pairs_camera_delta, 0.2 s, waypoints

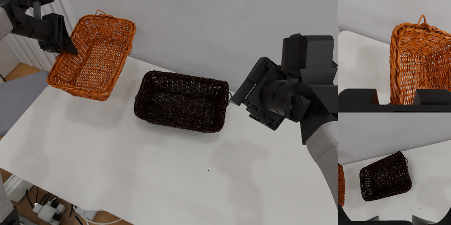R 160 -10 561, -8 -17 98, 82 55 16, 56. L -304 -188 809, 49 -2 87, 87 -1 -49, 13. Camera 802, 0 -52 -85

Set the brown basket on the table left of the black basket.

R: grip=+1 | L: position x=-13 y=+20 z=+44 rotation rx=-1.8 ry=+0.2 rz=-0.2 grip=-13
